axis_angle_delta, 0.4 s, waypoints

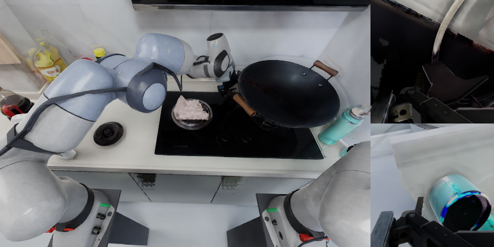R 229 -698 29, 19 27 -94, 12 95 30, 88. L 593 -245 29, 0 -43 -90, 47 -80 38, 87. Camera -102 -3 687, 59 3 -81, 3 -100 -1

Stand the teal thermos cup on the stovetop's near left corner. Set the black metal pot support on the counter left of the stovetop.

right position: 0.5 -0.2 -0.6; rotation: -0.35 -0.94 0.01 1.0; gripper: 8.8
left position: 0.4 0.2 -0.7; rotation: 0.85 0.48 0.21 0.8; gripper: 8.8
